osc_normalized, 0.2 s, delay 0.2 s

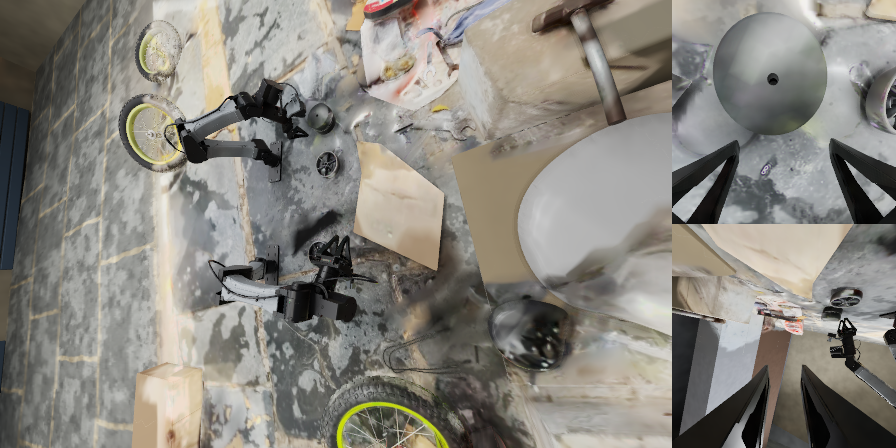R 461 -144 246, 19 91 -38, -97 11 -23, 35. L 203 355 70, 39 3 -92, 22 -97 6, 97. Camera 734 -173 842, -44 11 -89, 90 1 -44

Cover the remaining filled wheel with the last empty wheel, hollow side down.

[0.000, 0.000, 0.000, 0.000, 0.000, 0.000, 0.27, -0.036, -0.002, 0.159, -0.005, 0.073, -0.003, -1.00]
